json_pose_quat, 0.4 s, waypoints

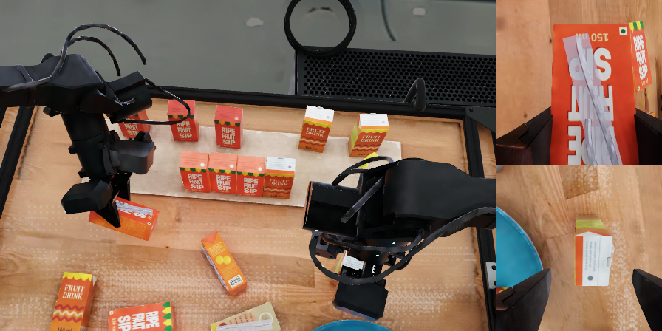R 31 -189 144, 0 0 -100, 97 -26 0, 55. L 91 191 90, -60 -28 -75, -79 7 61, 41. Camera -160 -30 848, 42 2 -91, 8 -100 1
{"right": {"position": [0.031, -0.189, 0.144], "rotation": [0.000, -0.794, -0.608, 0.001], "gripper": 0.055}, "left": {"position": [0.091, 0.191, 0.090], "rotation": [0.329, 0.670, -0.654, -0.126], "gripper": 0.041}}

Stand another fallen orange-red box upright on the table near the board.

{"right": {"position": [0.033, -0.189, 0.143], "rotation": [-0.001, -0.794, -0.608, -0.002]}, "left": {"position": [0.099, 0.209, 0.088], "rotation": [0.321, 0.857, -0.306, -0.263], "gripper": 0.029}}
